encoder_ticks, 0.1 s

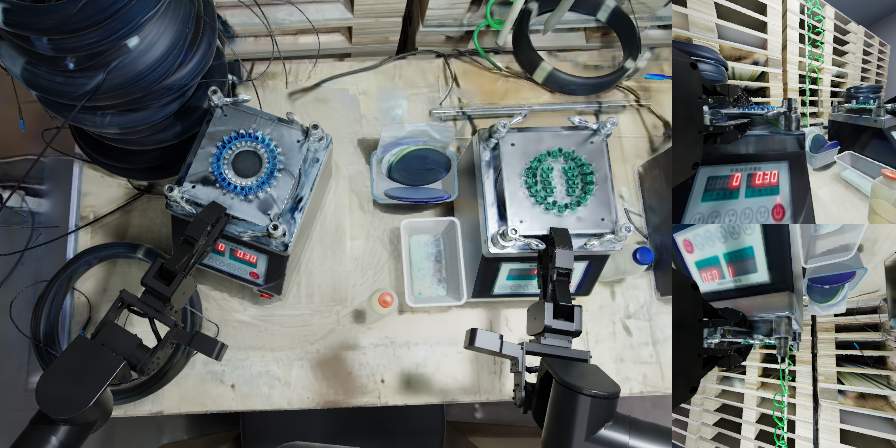R joints 2 -69 63 -136 2 68 -64, 347 -332 266, 98 -17 -11, 11 0 99, 25. L joints 31 51 -11 -115 -56 -3 18, 396 200 267, 85 -51 -10, -10 4 -99, 24. Camera 197 16 1097, 21 0 -98, -2 -100 0
2076,1259,2763,500,2069,2820,1319,25,2395,2626,1927,738,1406,2019,2251,24

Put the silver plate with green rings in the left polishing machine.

2076,1262,2763,502,2071,2823,1316,25,2395,2626,1927,738,1406,2019,2251,23
